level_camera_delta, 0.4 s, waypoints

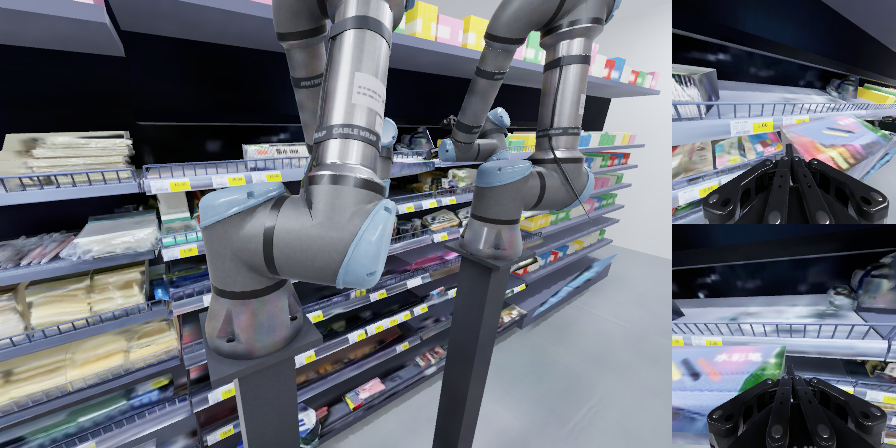R 373 112 1189, -56 50 66, 78 6 62, 0. L 102 105 991, -3 34 94, 98 -20 10, 0. Camera 732, 0 31 95, 100 0 0

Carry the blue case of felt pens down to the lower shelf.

R494535496500499500500 L499534499501501500501
